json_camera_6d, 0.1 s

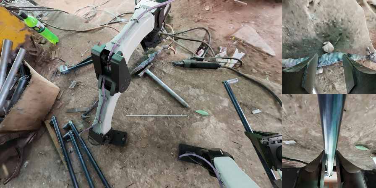R 438 161 390, 9 15 99, -98 21 6, 19. L 50 -267 576, -11 -15 98, 88 -48 2, 47. Camera 551, -11 -30 -95
{"right": {"position": [0.438, 0.161, 0.390], "rotation": [0.194, 0.968, -0.161, -0.977, 0.205, 0.057], "gripper": 0.019}, "left": {"position": [0.050, -0.267, 0.576], "rotation": [-0.471, -0.862, -0.186, 0.876, -0.483, 0.018], "gripper": 0.047}}

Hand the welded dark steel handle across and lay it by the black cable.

{"right": {"position": [0.435, 0.175, 0.412], "rotation": [0.193, 0.973, -0.123, -0.979, 0.199, 0.041], "gripper": 0.000}, "left": {"position": [0.051, -0.265, 0.574], "rotation": [-0.471, -0.864, -0.180, 0.876, -0.482, 0.020], "gripper": 0.048}}
